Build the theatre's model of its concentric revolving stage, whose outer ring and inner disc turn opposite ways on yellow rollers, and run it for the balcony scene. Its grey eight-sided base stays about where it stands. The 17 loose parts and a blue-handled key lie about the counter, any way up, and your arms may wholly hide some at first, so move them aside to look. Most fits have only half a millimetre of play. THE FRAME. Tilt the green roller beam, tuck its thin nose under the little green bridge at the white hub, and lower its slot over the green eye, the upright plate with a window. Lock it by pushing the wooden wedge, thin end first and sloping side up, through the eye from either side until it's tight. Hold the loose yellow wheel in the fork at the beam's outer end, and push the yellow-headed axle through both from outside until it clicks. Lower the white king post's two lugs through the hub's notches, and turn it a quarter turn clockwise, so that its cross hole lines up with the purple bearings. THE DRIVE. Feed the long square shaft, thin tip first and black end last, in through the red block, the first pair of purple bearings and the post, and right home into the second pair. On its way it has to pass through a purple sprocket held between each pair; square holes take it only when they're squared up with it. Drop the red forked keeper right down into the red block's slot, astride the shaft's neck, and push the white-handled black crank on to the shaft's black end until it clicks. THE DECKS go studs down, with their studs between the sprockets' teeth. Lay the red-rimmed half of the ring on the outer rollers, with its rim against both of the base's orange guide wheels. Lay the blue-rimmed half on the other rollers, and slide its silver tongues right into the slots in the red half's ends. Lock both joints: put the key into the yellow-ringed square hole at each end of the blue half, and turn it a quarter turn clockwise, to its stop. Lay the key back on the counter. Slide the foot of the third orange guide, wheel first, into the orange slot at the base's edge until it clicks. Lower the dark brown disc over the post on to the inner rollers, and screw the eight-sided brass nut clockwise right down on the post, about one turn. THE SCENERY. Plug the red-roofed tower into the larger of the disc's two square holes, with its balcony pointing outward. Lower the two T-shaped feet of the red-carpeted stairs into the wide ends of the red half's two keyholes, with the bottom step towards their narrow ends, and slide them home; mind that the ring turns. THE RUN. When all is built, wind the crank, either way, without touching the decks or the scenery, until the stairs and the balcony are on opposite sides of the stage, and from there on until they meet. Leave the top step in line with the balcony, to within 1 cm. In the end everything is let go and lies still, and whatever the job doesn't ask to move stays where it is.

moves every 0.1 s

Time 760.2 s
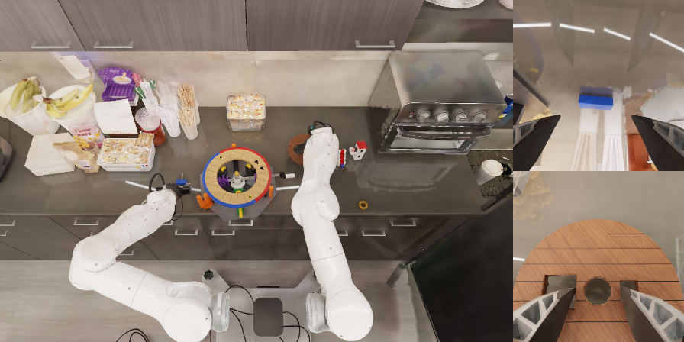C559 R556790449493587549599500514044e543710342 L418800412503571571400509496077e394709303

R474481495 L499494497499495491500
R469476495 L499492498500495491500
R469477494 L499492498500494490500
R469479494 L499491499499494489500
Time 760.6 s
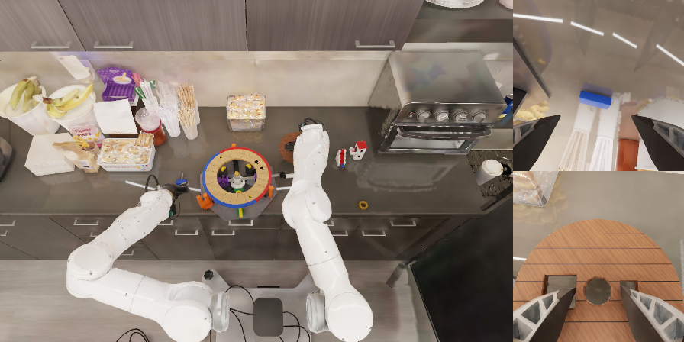C559 R545782446493587549599500514044e536705339 L417799410507571570403522487077e392711298

R469481494 L499492499499494489500
R468483494 L498491500500494490500
R467484493 L498493499499494490500
R466484493e492484489 L498492500499494490500
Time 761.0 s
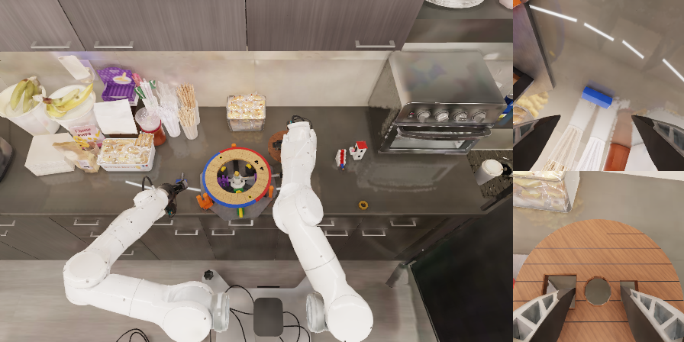C559 R533776444494587549599499514044e529701335 L417796409512571569409536478077e390714294

R466486492e495483490 L498492500499494491500
R464487491 L497492499499494490500
R466489491 L498492499499494490500e496511491
R466490491 L497492500498494491500
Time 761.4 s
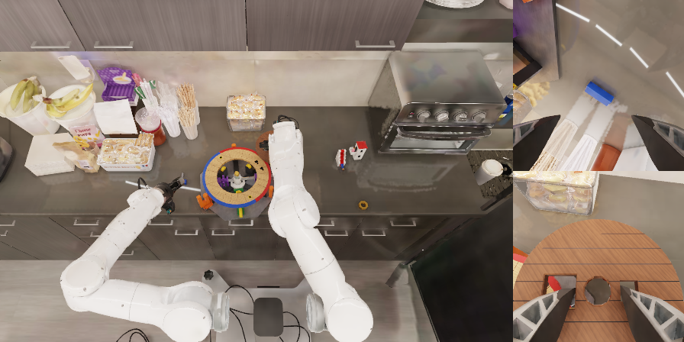C559 R520772440494587549599499514044e526696331 L416794408516571568418548470077e389717291

R465491490 L498493499498494490500
R463491489 L497493499498494490500
R463493488 L497493499498494490500
R462495487 L497491499498493490500
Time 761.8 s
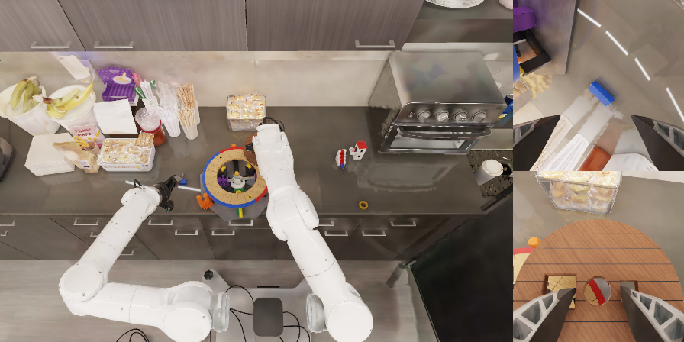C559 R506770436494587549599499514044e525692328 L415792407521572567429558460077e388719289

R465495489 L497492499498494491500
R467496487501500501490 L497492499498495491500
R466497486 L497492499498494491500
R463500483 L497491499498493490500
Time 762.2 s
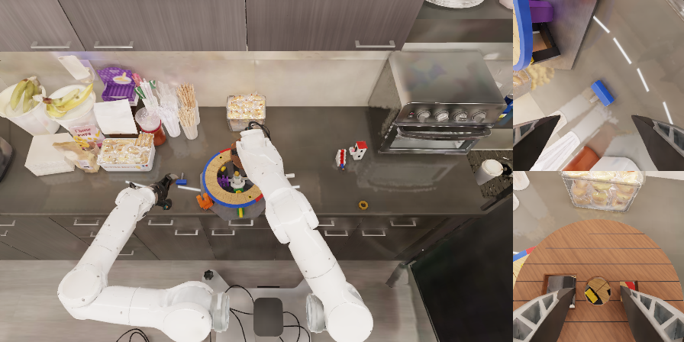C559 R493769430495586550599499513044e524690326 L415790406525571566441565452077e387721286

R477499490 L498494500499496494500
R480502487 L497494500498496494500
R478506482e502494497 L498492499497495491500
R474510478e502496498 L497491499498494491500
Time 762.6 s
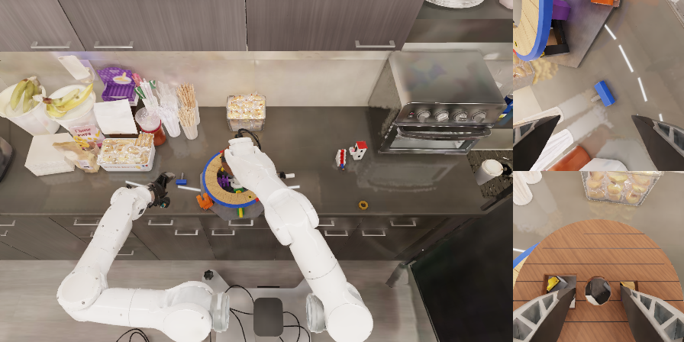C559 R484772424494586550599499513044e523689325 L414788405529571564453569446077e387722285

R482517479 L497492498497494491500
R490523480 L497491499496494490500
R494526479 L496491500497494491500
R496513488e508499505 L496491498496493490500
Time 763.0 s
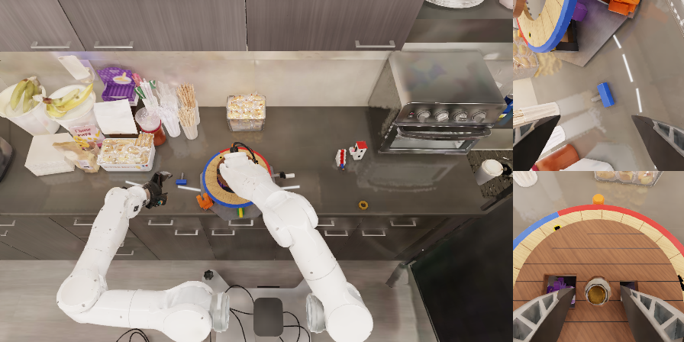C559 R481781416494586550599499513044e523688324 L413785403534570563468571437077e387723284

R498502497e513499509 L496489497495491487500
R498498501 L495487498494491486500
R498499500 L495489497493491487500
R499498501e511501507 L494489498494491487500
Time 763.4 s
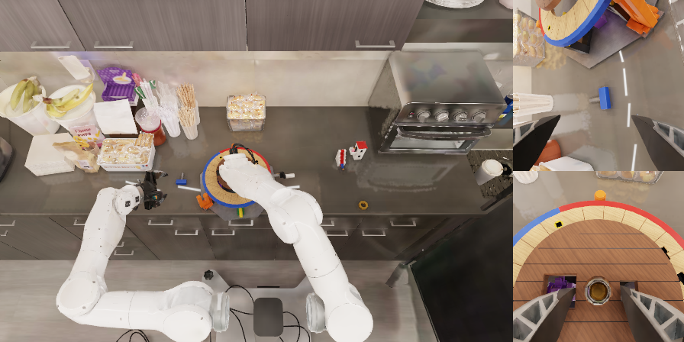C559 R480781416494586550599499514044e526688326 L412781401540569560491568427077e387724283

Re513501509 L495488498494491487500
R498500500 L494489497493491487500
L496488497493491487500
L495490497492491487500
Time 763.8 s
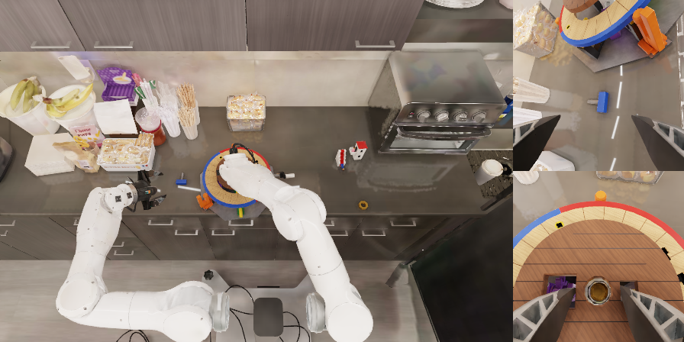C559 R480781416493586550599500514044e528688327 L411778399546568558514559420077e387724283

L496490498492492487500
Re510502506 L495490498492492488500
Re509502506 L495491497491491488500
L496491498491492488500
